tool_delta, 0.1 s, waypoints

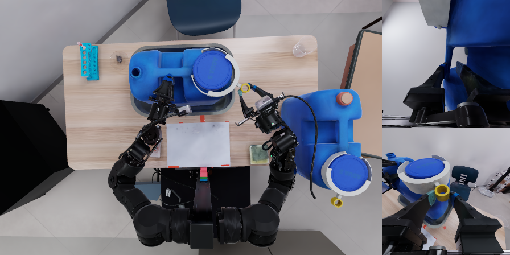R 129 802 101, -53 24 81, 84 0 55, 28. L -102 821 143, 30 3 95, 2 100 -4, 17. Camera 1214, -4 100 -3, 100 4 0

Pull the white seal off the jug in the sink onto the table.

R493524466497499500472 L492508500496495500483
